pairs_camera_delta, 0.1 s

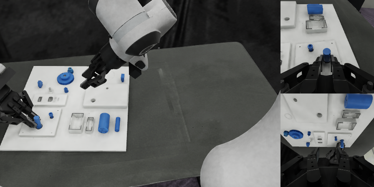R -163 -44 809, -71 50 49, 4 73 -69, 40. L -339 84 833, 67 64 38, -21 64 -74, 15. Camera 707, 1 -68 -73

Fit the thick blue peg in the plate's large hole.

R: position x=+0 y=+0 z=+0 rotation rx=+0.1 ry=+0.0 rz=+0.0 grip=-1 | L: position x=+0 y=+1 z=+1 rotation rx=+0.1 ry=-0.7 rz=+0.0 grip=+21
